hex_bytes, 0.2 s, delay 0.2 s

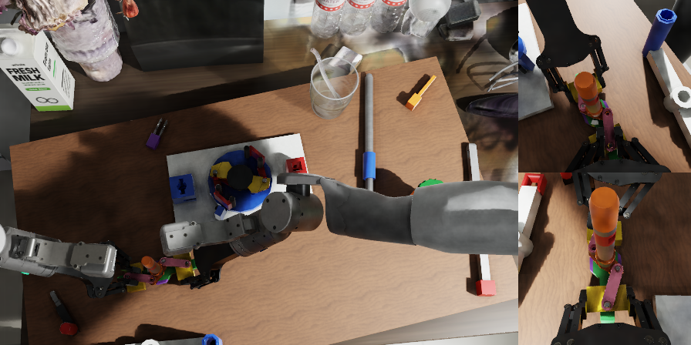R -127 957 154, -69 70 -18, -25 1 97, 45. L -207 928 132, 71 70 -10, -13 -1 -99, 13. Camera 1042, 0 95 32, 100 0 0

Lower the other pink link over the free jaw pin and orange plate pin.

8008008008008008008B27DF7FF823800800800FFF
